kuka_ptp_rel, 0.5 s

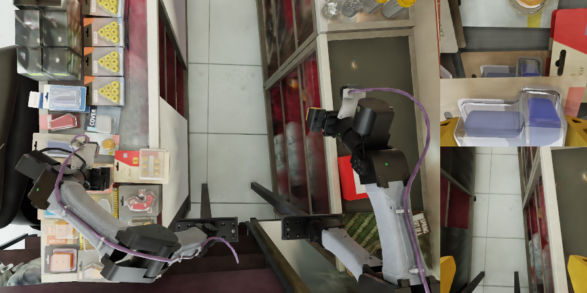R joints 4 82 71 -45 2 3, 369 -159 256, 56 1 -83, 1 -100 0, 85. L joints 58 114 92 -66 -1 62, 198 511 146, -1 4 -100, -6 -100 -4, 67. Camera 273 188 974, 1 -6 -100, -1 -100 6

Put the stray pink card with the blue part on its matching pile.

R: GRIP(85.6)
L: PTP_REL {A1 0.37, A2 3.03, A3 0.16, A4 0.16, A5 0.17, A6 -0.05}
L: GRIP(43.9)
